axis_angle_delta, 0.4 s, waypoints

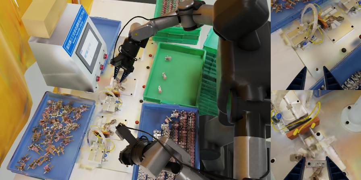R 523 -158 49, 29 49 -82, 87 -50 0, 35. L 390 290 172, 51 -35 -79, -57 -82 0, 28. Camera 271 727 1192, 11 -58 -80, -98 -18 0

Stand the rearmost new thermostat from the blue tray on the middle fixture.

right position: 0.3 0.4 -0.9; rotation: 0.47 0.59 -0.66 0.1; gripper: 0.0
left gripper: 2.9
